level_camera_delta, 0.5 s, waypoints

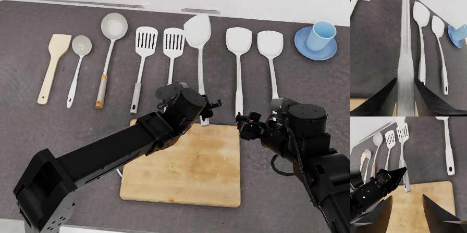R 176 635 289, -43 61 66, 82 57 0, 42. L 85 736 389, 44 61 66, 82 -57 -2, 24. Camera 854, 2 90 43, 100 -2 0

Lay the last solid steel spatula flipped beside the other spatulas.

R536487474505509454500 L510531537498505549476
